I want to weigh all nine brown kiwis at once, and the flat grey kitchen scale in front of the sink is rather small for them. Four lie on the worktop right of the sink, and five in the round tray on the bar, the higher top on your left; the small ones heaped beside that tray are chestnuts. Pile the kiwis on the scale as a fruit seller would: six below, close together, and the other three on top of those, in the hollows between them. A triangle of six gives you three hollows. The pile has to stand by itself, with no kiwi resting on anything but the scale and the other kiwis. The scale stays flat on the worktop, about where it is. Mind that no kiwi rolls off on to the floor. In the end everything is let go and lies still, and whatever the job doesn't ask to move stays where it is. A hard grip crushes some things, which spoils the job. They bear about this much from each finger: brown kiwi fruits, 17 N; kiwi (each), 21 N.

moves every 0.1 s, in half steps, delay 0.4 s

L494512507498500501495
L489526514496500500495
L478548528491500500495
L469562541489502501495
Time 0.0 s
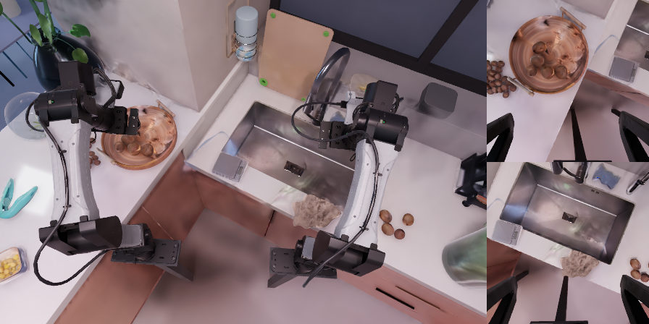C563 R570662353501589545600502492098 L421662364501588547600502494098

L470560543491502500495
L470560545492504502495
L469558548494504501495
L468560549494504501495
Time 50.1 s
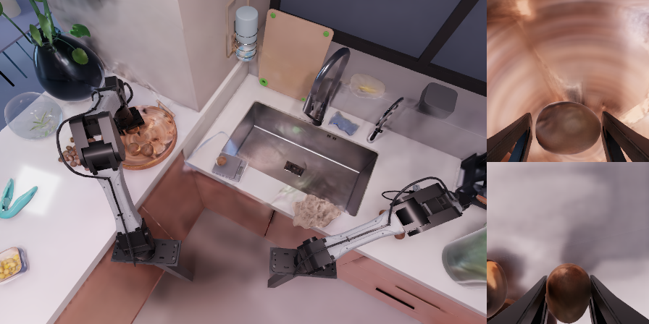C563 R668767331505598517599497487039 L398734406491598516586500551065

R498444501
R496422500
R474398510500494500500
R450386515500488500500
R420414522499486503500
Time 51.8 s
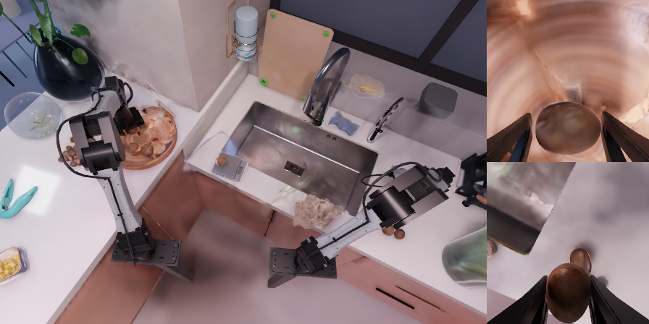C563 R640742340501598518600498504039 L398734406491598516586500551065

R437508517499498498500
R419510516498496501500
R439508516
R440506518497496499500
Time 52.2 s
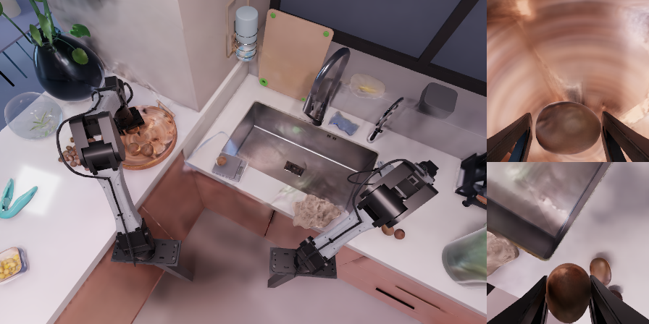C563 R629742344500598518600498509039 L398734406491598516586500551065

R437508517499498498500
R418510514497496499500
R436508510
R442508512497498499500
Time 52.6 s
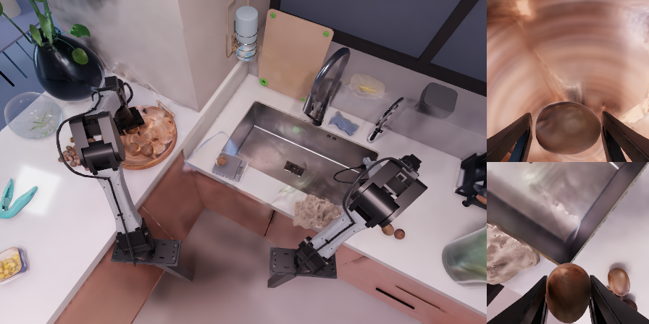C563 R618741347499598519599499514039 L398734406491598516586500551065

R440510513496498497500
R424512512495498498500
R438510509
R443510510495500498500
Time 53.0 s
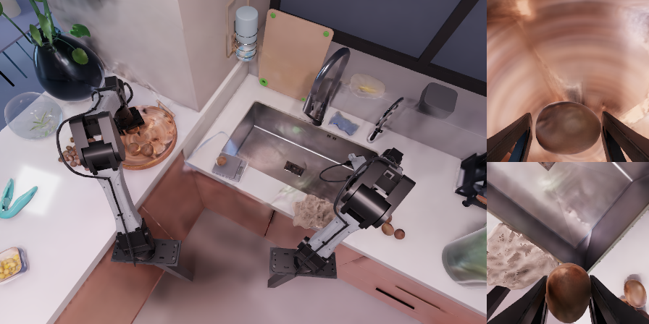C563 R607741351497598520598499519039 L398734406491598516586500551065

R441510510496500497500
R427512510494498496500
R441510506495498498500
R445510506496500497500
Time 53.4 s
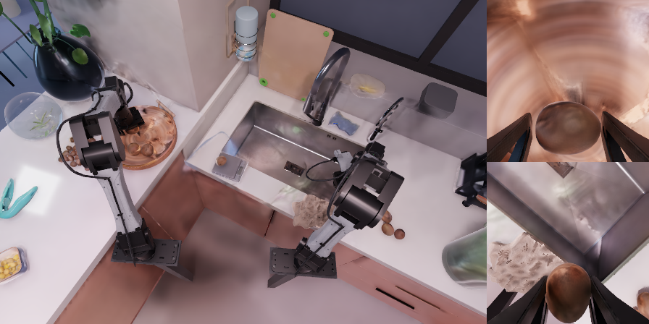C563 R595740355496598520597499524039 L398734406491598516586500551065

R442510508496500495500
R427512510496498495500
R442510508
R448512507496502495500
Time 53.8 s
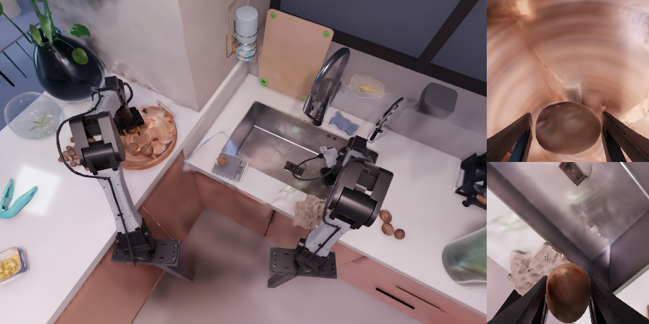C563 R584740358495598519596500529039 L398734406491598516586500551065

R446510508496502495500
R434510514496500495500
R445510510
R449510513497502495500
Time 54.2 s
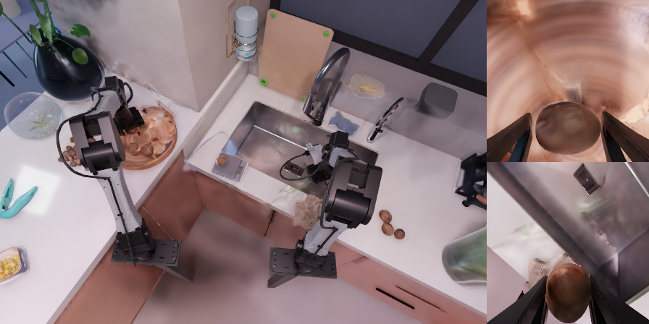C563 R573740361493598519594500534039 L398734406491598516586500551065

R447508519497502495500
R435508526499500494500
R449510524
R452516520496500495500
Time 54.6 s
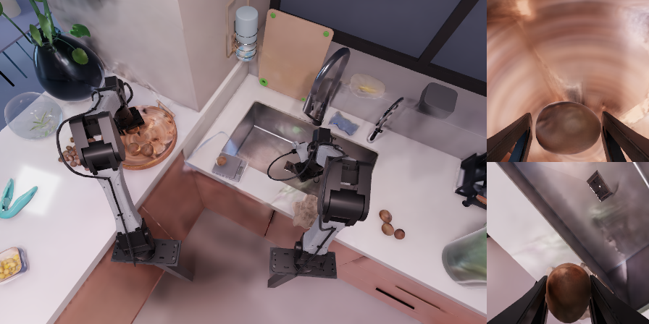C563 R561740363492598517592501538039 L398734406491598516586500551065

R449520518493500494500
R435520522495498494500
R449520513495500494500
R451522512493500494500
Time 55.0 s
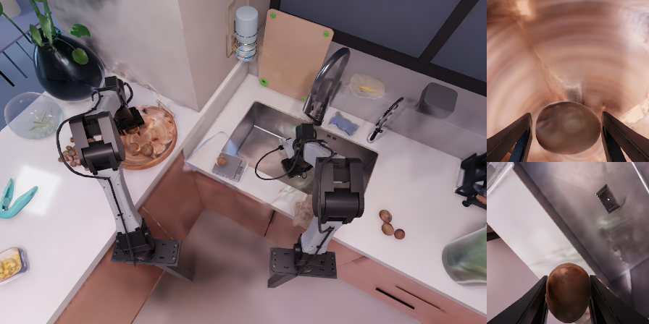C563 R550738367491598519591500542039 L398734406491598516586500551065

R450522515492502493500
R435522522492498493500
R448522511494498492500
R450524511492500493500
